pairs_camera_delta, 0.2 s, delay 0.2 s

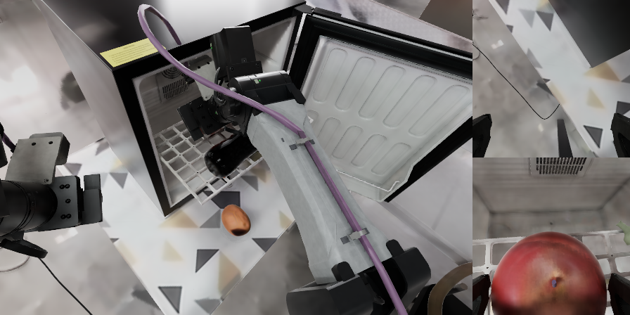R -64 -100 534, -42 -9 90, 80 -51 32, 86. L -272 72 392, -19 14 97, 97 -10 21, 90. Camera 697, 8 -60 -80

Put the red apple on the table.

R: position x=-6 y=+5 z=+18 rotation rx=-1.0 ry=-0.4 rz=-1.2 grip=+1 | L: position x=+0 y=+0 z=+0
